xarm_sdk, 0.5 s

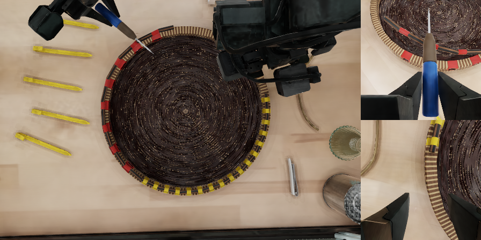R -35 -163 79, -19 -2 -98, -26 96 3, 37. L 44 102 131, -42 -47 -78, -75 66 1, 14. Camera -127 -4 701, 0 -1 -100, -2 -100 1
right.set_servo_cartesian([-34.8, -162.9, 78.8, 178.3, -10.9, -164.5])
right.set_gripper_position(389)
left.set_servo_cartesian([44.1, 102.5, 130.8, 179.6, -39.1, -131.4])
left.set_gripper_position(154)

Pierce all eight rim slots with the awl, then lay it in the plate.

right.set_servo_cartesian([-45.7, -190.1, 91.5, 174.3, -17.0, -202.9])
right.set_gripper_position(403)
left.set_servo_cartesian([-50.5, 12.9, 124.4, 179.5, -39.4, -114.5])
left.set_gripper_position(0)
